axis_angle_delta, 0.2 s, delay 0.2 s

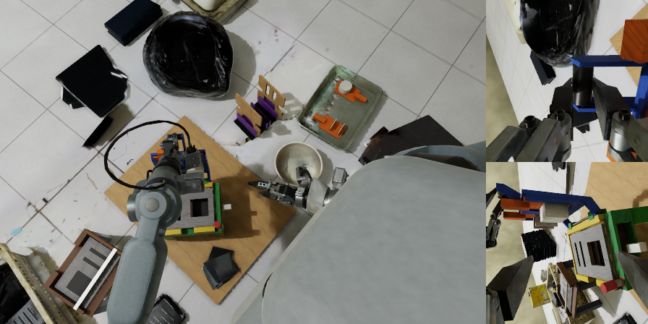R 243 -136 303, 83 38 -40, -37 -17 -91, 78. L 501 -87 348, 57 -54 -62, -45 43 -78, 17. Camera 123 51 1200, 21 -23 -95, -75 -67 0

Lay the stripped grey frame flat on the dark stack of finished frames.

right position: 0.0 0.0 0.0; gripper: 7.8
left position: -0.1 0.0 0.0; rotation: 0.13 0.58 -0.81 0.2; gripper: 4.2
